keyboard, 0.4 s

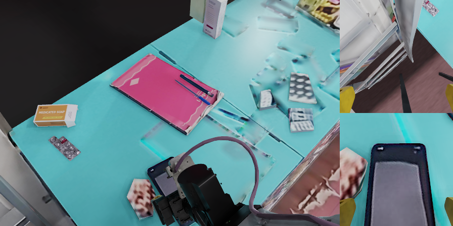R 21 667 296, -36 68 64, 86 -3 51, 93. L -397 391 179, -2 90 43, 100 -1 6, 94. Camera 698, 0 79 61, 100 0 0

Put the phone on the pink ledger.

R> d1 f4
